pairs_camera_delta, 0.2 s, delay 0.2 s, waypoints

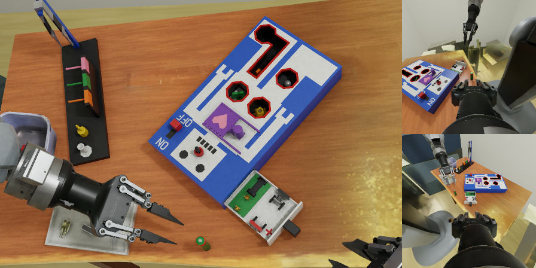R 176 152 711, -26 -4 96, 67 -72 15, 25. L -40 144 828, 86 41 29, -33 90 -29, 28. Camera 850, -19 -37 -91

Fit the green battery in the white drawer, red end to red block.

R: position x=+0 y=+0 z=+0 rotation rx=+0.0 ry=+0.0 rz=+0.1 grip=+1 | L: position x=+22 y=+10 z=+4 rotation rx=+0.0 ry=-0.7 rz=+0.4 grip=+6
